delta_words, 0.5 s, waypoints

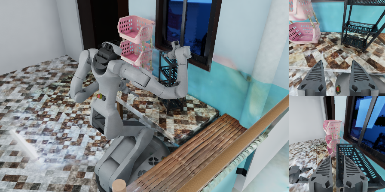R 195 901 1911, -28 47 84, 95 0 31, 50. L -100 1280 1911, 50 70 50, 71 0 -71, 119. Base. Camera 1469, 0 56 83, 100 0 0

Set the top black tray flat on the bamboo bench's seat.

R left 15 down 52 away 29 ccw 1 open 1 L right 0 tipaway 0 close 1
